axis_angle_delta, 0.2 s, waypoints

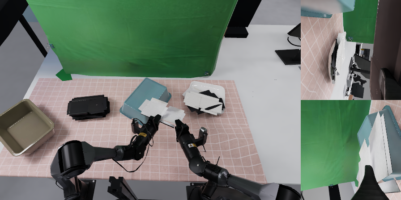R 258 -162 207, 92 26 -29, -28 -9 -96, 40. L 308 -70 184, 86 -47 -19, 22 0 98, 2. Camera -101 -39 941, 56 1 -83, 2 -100 0

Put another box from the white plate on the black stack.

right position: -1.3 -2.5 -0.2; rotation: -0.59 -0.59 -0.55 5.6; gripper: 4.0
left position: 0.3 1.3 0.7; rotation: 0.77 -0.64 -0.06 5.9; gripper: 0.0
